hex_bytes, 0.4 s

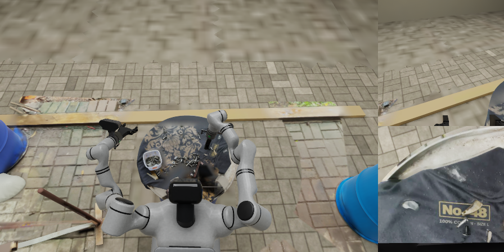R 117 1190 610, -9 100 4, -25 1 -97, 20. L -325 1090 678, 21 60 77, 96 3 -28, 66. Camera 1227, 1 85 53, 100 -1 0

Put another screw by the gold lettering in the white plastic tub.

87980288B8008097F9ADB800800800800800800000
